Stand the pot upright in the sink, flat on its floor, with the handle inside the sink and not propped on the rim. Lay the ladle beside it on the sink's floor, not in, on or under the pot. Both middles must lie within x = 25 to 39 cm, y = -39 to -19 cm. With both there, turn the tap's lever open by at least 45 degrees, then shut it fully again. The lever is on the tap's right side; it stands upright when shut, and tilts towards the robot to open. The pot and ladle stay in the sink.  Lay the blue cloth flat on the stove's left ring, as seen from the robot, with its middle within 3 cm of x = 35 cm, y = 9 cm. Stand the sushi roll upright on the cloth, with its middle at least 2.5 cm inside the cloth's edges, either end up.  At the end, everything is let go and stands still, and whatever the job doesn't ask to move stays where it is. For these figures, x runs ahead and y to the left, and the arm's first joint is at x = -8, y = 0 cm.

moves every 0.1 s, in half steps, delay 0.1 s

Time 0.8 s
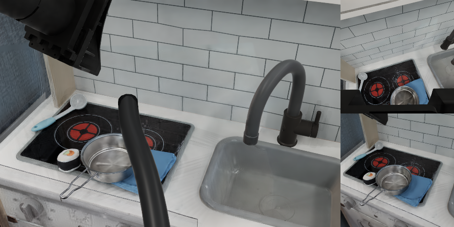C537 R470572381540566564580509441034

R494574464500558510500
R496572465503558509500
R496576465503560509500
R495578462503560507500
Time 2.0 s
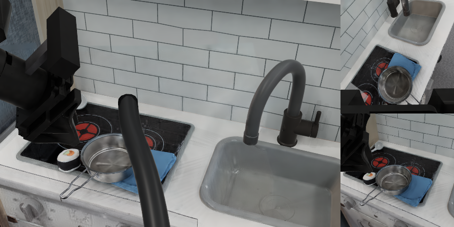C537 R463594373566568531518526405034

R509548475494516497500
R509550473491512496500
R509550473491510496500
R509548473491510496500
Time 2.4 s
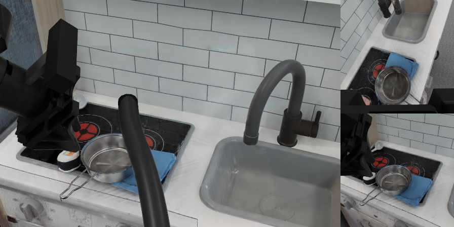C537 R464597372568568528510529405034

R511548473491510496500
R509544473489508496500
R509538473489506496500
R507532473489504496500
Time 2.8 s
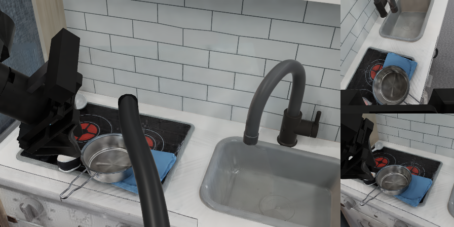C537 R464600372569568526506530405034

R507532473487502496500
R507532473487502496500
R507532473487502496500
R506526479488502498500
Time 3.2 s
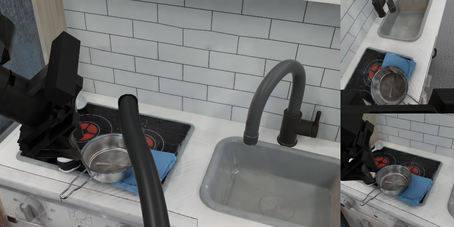C537 R465601371570568524506529404034

R504514487494500499500
R501506494
R501502496
hold
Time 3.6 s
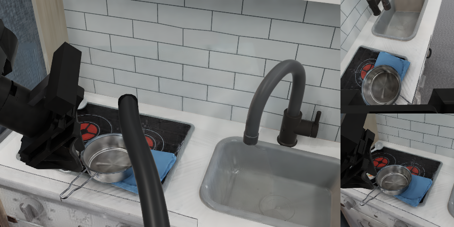C537 R465604369570568521506525403034

hold
R515510505496500499500
R531522506492502501500
R540536501484502501500
R536542494477498502500
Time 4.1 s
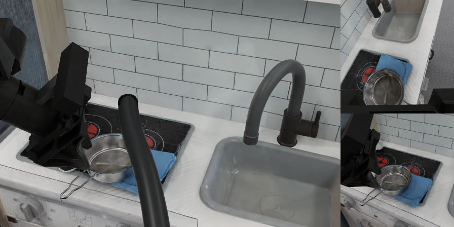C537 R468605371571567520503526403034

R525540494479494504500
R513530496485494505500
R507528495486494508500
R503528496486494508500
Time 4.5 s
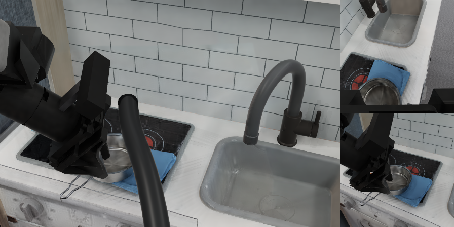C537 R474609371572568515502519402034

R503528496489494506500
R502526498489494506500
R502524498491496506500
R502526498489496506500
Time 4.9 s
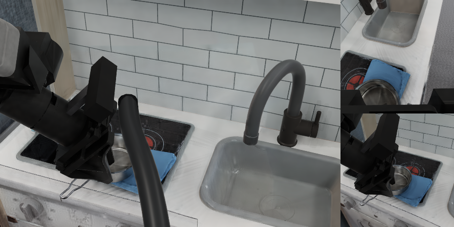C537 R476613370571569512503514401034

R500522500493496507500
R498516502495496507500
R496510501497496506500
R494510499495496505500
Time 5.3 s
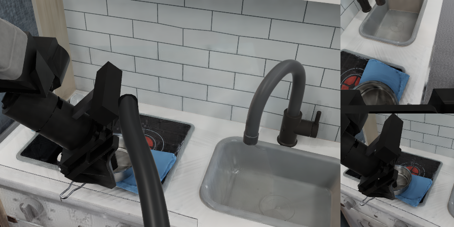C537 R476614370571570511503513401034

R494510499495496505500
R494510499495496505500
R494508499497498506500
R496506501
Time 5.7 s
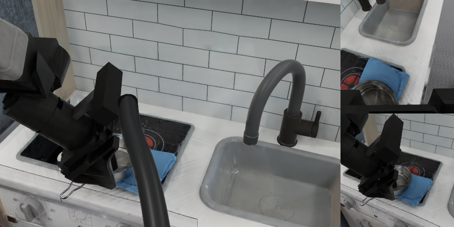C537 R476615370571570511503512401034

R498504502
hold
hold
hold
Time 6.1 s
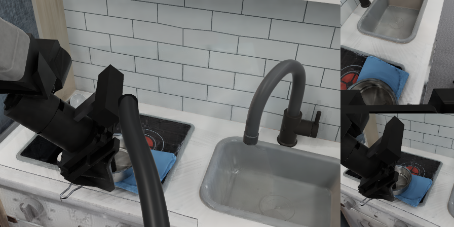C537 R476616370569571510504511401034

hold
hold
hold
hold
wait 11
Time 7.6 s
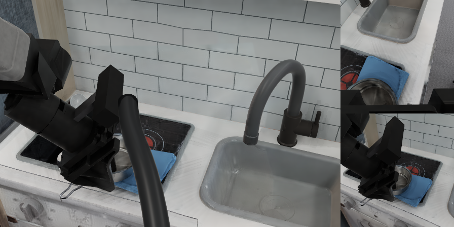C537 R476616370569571510504511401034

hold
hold
hold
hold
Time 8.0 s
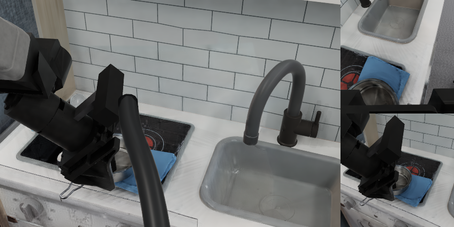C537 R476616370569571510504511401034

R500500500500500500466
R500500500500500500466
R500500500500500500481
R498500498500500500495
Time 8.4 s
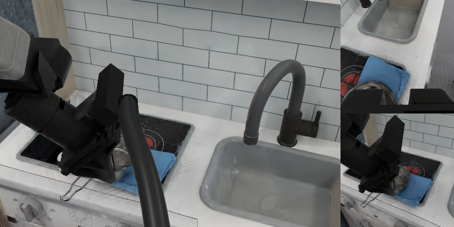C537 R476616371569571511504511401006

R498500498500500500495
R498500498500500500495
hold
hold
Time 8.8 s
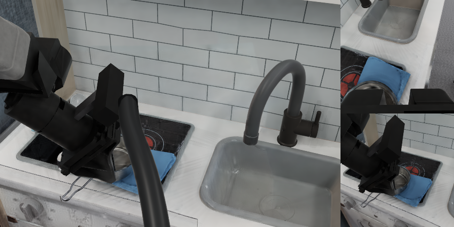C537 R476616371569571511504511401006

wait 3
R501480506508500499495
R502458513517500497495
R517444507517496497495
R534438502515492497495
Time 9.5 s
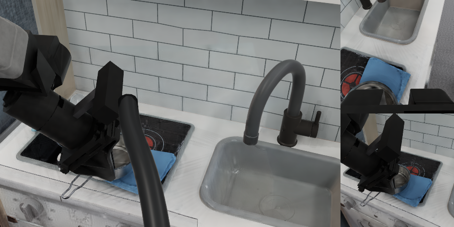C537 R476612372569571514504516401006

R558456484507484497495
R570474472499476496495
R571490454488470498495
R566502449482464497495
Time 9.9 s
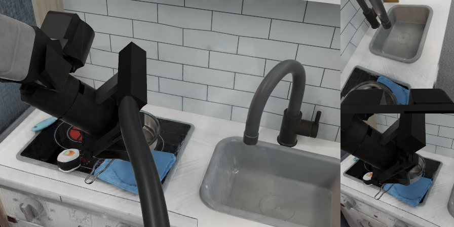C537 R487605371570568521506524403006

R565504455484460497495
R562504458486458498495
R538506468488464500495
R537506472490464498495
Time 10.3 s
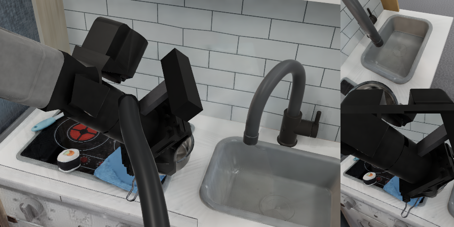C537 R502605362568569526518519403006

R547506474492464497495
R563504469492466497495
R541510475490470498495
R542512481492468499495
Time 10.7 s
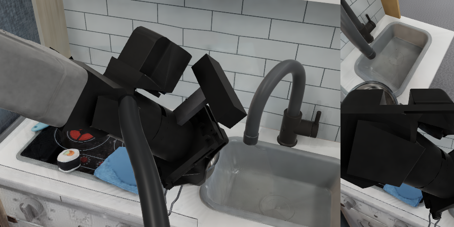C537 R512605356566569531527516405005

R559502488497468495495
R576496483497468495495
R562490493497474493495
R565484501500472490495
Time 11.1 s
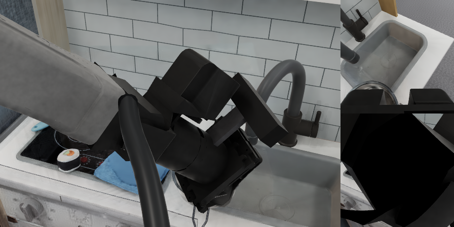C537 R521607351561571535536514408005

R573486501500472490495
R588488495500472490495
R570488496500478490495
R570490508500476490495
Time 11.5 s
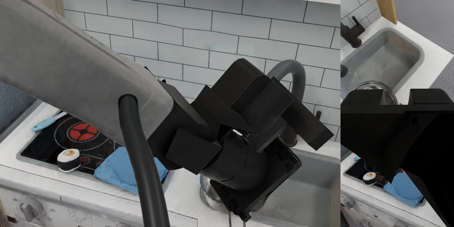C537 R531607349559570540544514411005

R578494516498476489495
R582496519498476489495
R578502528497478491495
R573508544497478491495
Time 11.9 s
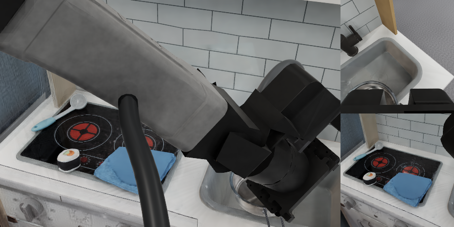C537 R544608351556569545553511416005

R570512553499478492495
R556516561499474492495
R545518575499470492495
R537520586499466492495
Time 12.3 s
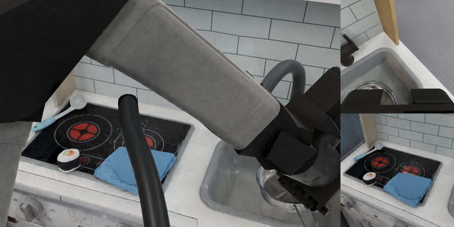C537 R554612358553568550561510421005

R521526589501458494495
R505534584501450494495
R489550571501454494495
R479562561501460494495
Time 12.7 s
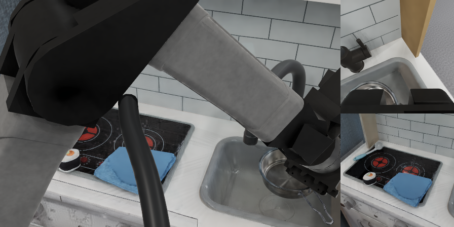C537 R556616369544568559574510433005

R480552545501470494495
R476550532500480500495
R476546522497488504495
R475550516495492507495
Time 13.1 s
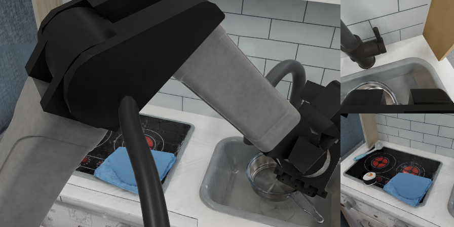C537 R554624375537567564582510443005

R477544512495494505495
R480538511495496505495
R482532509495496505495
R482534507495498505495
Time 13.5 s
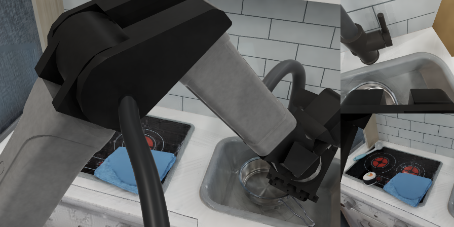C537 R551628377534569564583511445005

R481536507495498505495
R483534505495498505495
R483532505495500505495
R483534503495500505495
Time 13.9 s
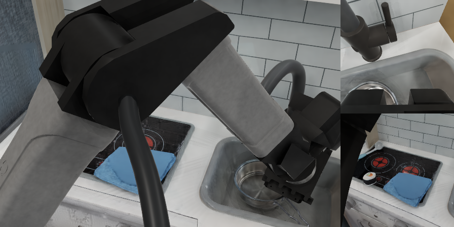C537 R549631378531571564583512446005

R485530503495500505495
R487526502
R492522501
R492520501
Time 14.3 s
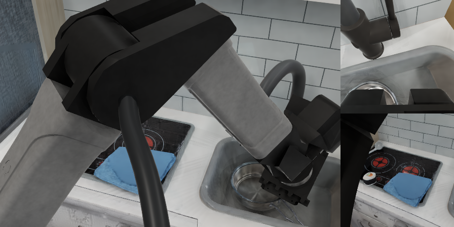C537 R548632378530571563583513446005

R494518501
R494518501
R494516499
R498510500
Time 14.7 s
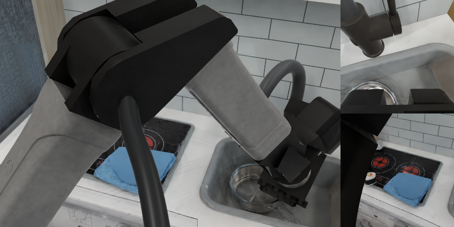C537 R548634378529572563583513446005

R500504498
hold
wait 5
R498502500500500500520
R498502500500500500520
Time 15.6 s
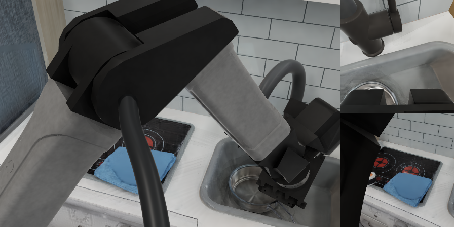C537 R547634378529572563583513446006

R498502500500500500517
hold
hold
hold
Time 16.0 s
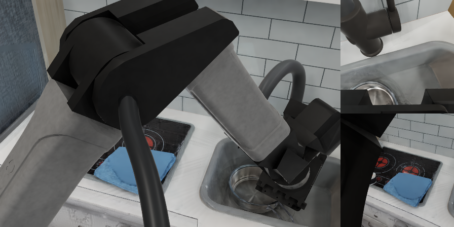C537 R548635378530572562583513445025

hold
hold
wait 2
R504474501503500496500
R512450500505500493500
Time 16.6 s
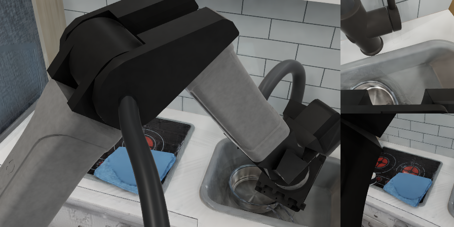C537 R547635378530573562583513445025

R518430489506500491500
R526408480506500491500
R517390460508500489500
R514382444510500488500
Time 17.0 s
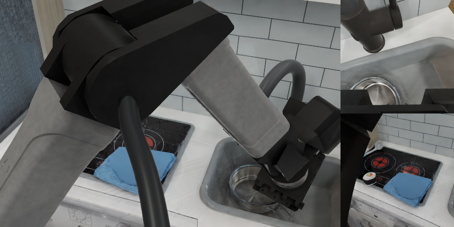C537 R546632376529574561582514445025

R489392439510498488500
R465410447508496489500
R462432465505496493500
R450442485505496493500
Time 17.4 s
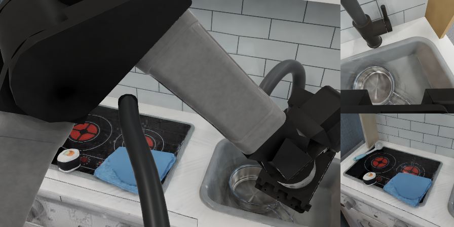C537 R543621366532572561581513442025

R440444497505496493500
R430442504505498493500
R429440520508500491500
R433446524506504491500
